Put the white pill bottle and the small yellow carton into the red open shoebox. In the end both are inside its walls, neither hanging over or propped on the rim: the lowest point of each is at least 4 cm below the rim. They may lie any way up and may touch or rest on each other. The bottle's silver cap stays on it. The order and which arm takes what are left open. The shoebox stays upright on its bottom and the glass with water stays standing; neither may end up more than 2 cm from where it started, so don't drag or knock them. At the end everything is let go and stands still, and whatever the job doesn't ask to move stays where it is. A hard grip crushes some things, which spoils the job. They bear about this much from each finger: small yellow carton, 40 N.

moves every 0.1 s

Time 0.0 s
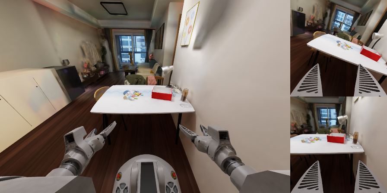C530 R570601339500537593600499500118e549560177 L439601339498535594593467514118e458562176 E500530

B505498501 E498501
B509497500
B514496500
B518495500
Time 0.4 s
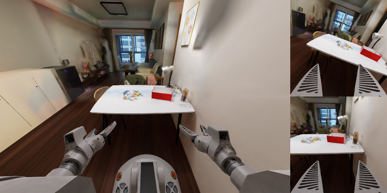C530 R570601340500537593600499500118e549560177 L439601340498535594593467514118e458562176 E500530

B520494500
B521493500
B521493500
B522492500
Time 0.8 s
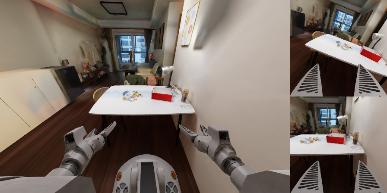C529 R572600340499537593600499502118e553560177 L441600338497534594593467515118e462561175 E500530

B522492500
B522492500
B522493500
B521493500
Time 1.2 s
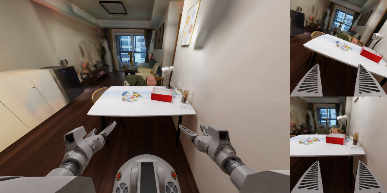C530 R573603339499537593600499501118e554562177 L443603338497534594593467515118e463564175 E500530

B521493500
B521493500
B521493500
B521493500
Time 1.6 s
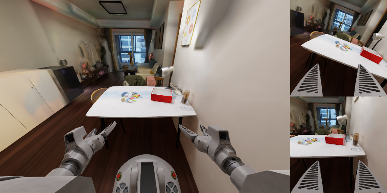C530 R571604340499537593600499501118e552564177 L441604339497534594593467515118e461565175 E500530

B521493500
B522492500
B522492500
B522492500
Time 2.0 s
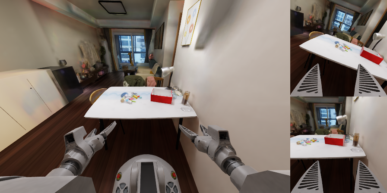C531 R571608341499537593600499502118e553567178 L441608339497535594593467515118e462569175 E500530

B522493500
B521493500
B521493500
B521493500
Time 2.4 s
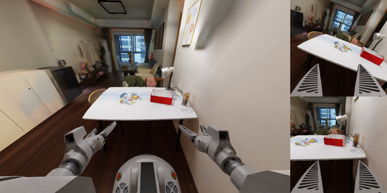C530 R570603339500537593600499501118e551562176 L440603338498535594593467514118e459564174 E500530

B521493500
B522492500
B522492500
B522492500
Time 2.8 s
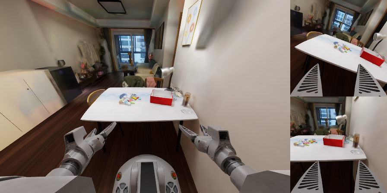C530 R572602339498537593600499502118e555561176 L442602337496535594593467516118e464563173 E500530

B522493500
B521493500
B521493500
B521493500
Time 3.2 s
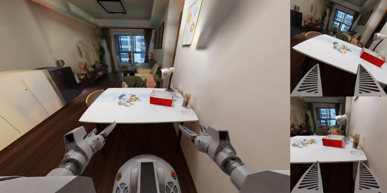C530 R571604336500537593600499501118e552563174 L441604336498535594593467514118e460565172 E500530

B521493500
B521493500
B522493500
B522492500
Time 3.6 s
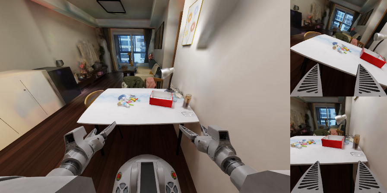C530 R571604338500537593600499501118e552564175 L441604337497535594593467515118e461565173 E500530

B522492500
B522492500
B521493500
B521493500
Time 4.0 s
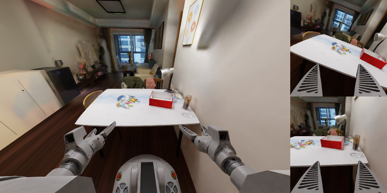C531 R572607332501537593600499500118e551566170 L442607333499535594593467513118e459568169 E500530

B521493500
B521493500
B521493500
B522492500
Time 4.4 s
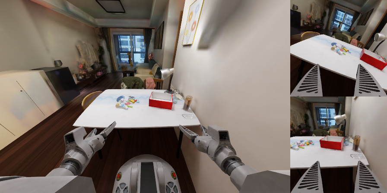C530 R571604339501537593600499500118e550563177 L441604340499535594593467514118e459565176 E500530

B522492500
B522492500
B522493500
B521493500
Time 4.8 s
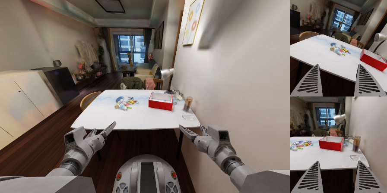C530 R568603333500537593600499501118e549563171 L438603333498535594593467515118e458564169 E500530

B521493500
B521493500
B521493500
B521493500
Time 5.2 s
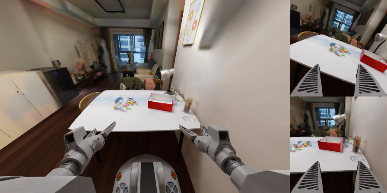C530 R569604336500537593600499500118e549563174 L438604336498535594593467514118e457565173 E500530

B522492500
B522492500
B522492500
B522493500
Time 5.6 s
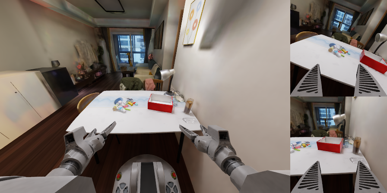C530 R569604337499537593600499502118e551563174 L439604335497535594593467515118e460565172 E500530

B521493500
B521493500
B521493500
B521493500
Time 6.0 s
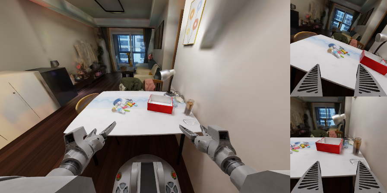C530 R572602340499537593600499502118e554561177 L441602338497535594593467515118e463563174 E500530

B521493500
B522492500
B522492500
B522492500
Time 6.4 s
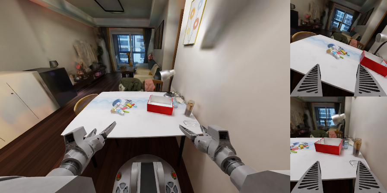C530 R570607338499537593600499501118e551567175 L439607337497535594593467515118e460568173 E500530

B522493500
B521493500
B521493500
B521493500
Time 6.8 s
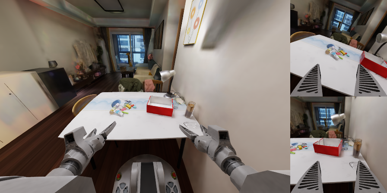C530 R571605339499537593600499502118e553565176 L441605337497535594593467515118e462566174 E500530

B521493500
B521493500
B522492500
B522492500
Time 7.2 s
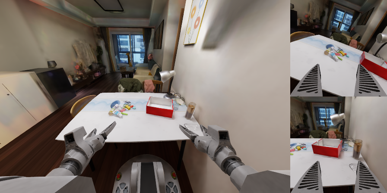C531 R572605335500537593600499501118e552564172 L442605334498535594593467514118e461566171 E500530

B522492500
B522493500
B521493500
B521493500
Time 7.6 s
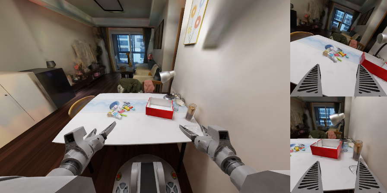C530 R572604337500537593600499500118e551564175 L441604338498535594593467514118e460565174 E500530

B521493500
B521493500
B521492500
B522492500
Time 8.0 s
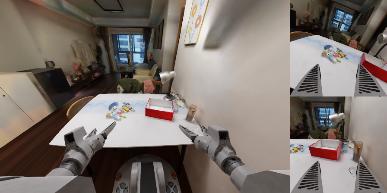C530 R570601339501537593600499500118e549561177 L439601339499535594593467514118e458562175 E500530

B522492500
B522493500
B522493500
B521493500
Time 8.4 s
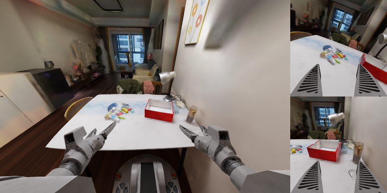C530 R569604336501537593600499500118e548564174 L439604337499535594593467514118e457565173 E500530

B521493500
B521493500
B521493500
B521493500
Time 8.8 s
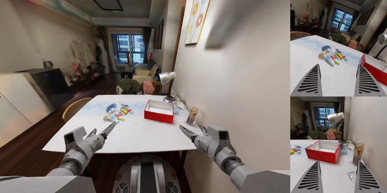C530 R572606337500537593600499501118e552565175 L442606337498535594593467514118e461567173 E500530

B522492500
B522492500
B522492500
B522492500
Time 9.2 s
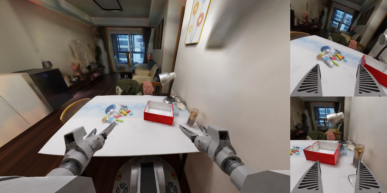C530 R568606339499537593600499501118e550565176 L438605337497535594593467515118e458566174 E500530

B521493500
B521493500
B521493500
B521493500
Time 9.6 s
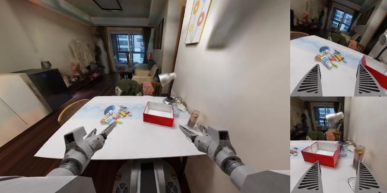C530 R571603338499537593600499501118e552563175 L440603336497535594593467515118e461564173 E500530

B521493500
B522493500
B522493500
B522492500
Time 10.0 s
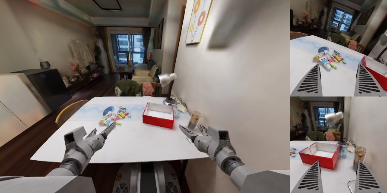C530 R572605338500537593600499501118e552564175 L441605337498535594593467514118e461566173 E500530

B522492500
B521492500
B521493500
B521493500
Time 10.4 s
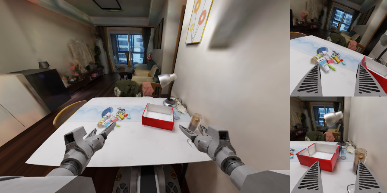C530 R570602338500537593600499500118e550562176 L440602338498535594593467514118e458563174 E500530

B521493500
B521493500
B522493500
B522493500
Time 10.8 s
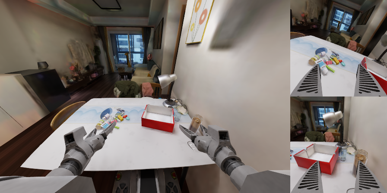C530 R571605336500537593600499500118e550564174 L440605336498535594593467514118e459566172 E500530

B522492500
B522492500
B517494500
B512495500
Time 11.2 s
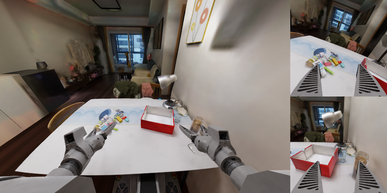C530 R570601335500537593600499501118e550560172 L439601334498535594593467514118e459562170 E500530

B507497500
hold
hold
hold
hold
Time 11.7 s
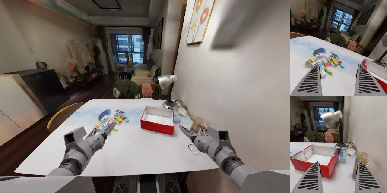C530 R570601335500537593600499501118e550560172 L439601334498535594593467514118e458564172 E500530

L493505510496503503460
L486510520493507507460
L486506530493509508468e452563551
L487505534493510508492e443560563
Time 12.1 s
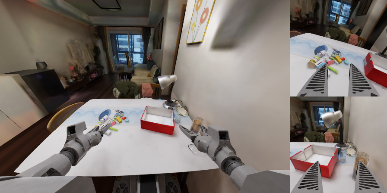C530 R570601335500537593600499501118e550560172 L433607340502545589597476509068e446579184 E500530

L490502526495507507500
L489503525495507506500
L485509527493508508500e448522561
L488505524495507506500e449508545
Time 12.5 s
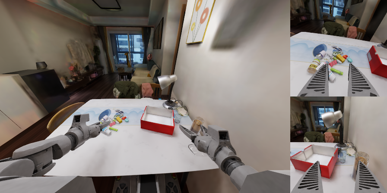C530 R570601335500537593600499501118e550560172 L429610350507554584599485501066e427591205 E500530

L484506524494507507500
L480511526491508509500
L478509522493506509500e436470534
L475507523494506510500
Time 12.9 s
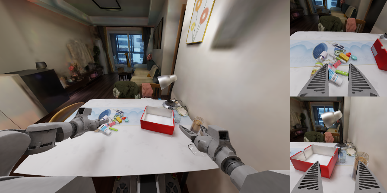C530 R570601335500537593600499501118e550560172 L423615358510563577600494492066e403583219 E500530

L480510526492508509500
L483507521494506507500e462465534
L480506522494505508500
L482510526492508509500
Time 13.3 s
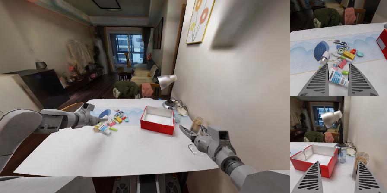C530 R570601335500537593600499501118e550560172 L417620366511572568598502482066e388570233 E500530

L483504522494506507500e472453533
L479503524495505507500e476445533
L478510527492507509500
L479502524495506508500
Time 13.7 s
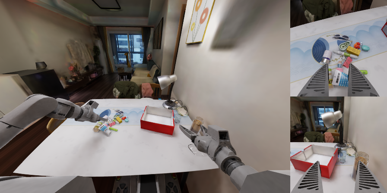C530 R570601335500537593600499501118e550560172 L411626374510581558595509472066e380551249 E500530

L478495527497505507500
L484507523494506507500e499462537
L481499527496505507500e501469536
L484485526501502504500
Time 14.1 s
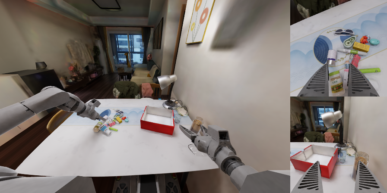C530 R570601335500537593600499501118e550560172 L405631380507587549592514463066e379540262 E500530

L491488520501502502500
L493502512498503503500
L495501513498503503500
L497500512499502502500
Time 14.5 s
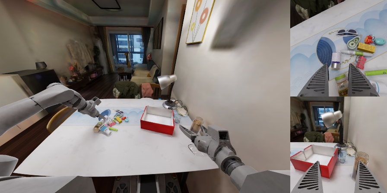C530 R570601335500537593600499501118e550560172 L402632384505588547590517459066e380538268 E500530

L497500509499502501500
L498501506
L499499507499501501500
L499502506499502501500
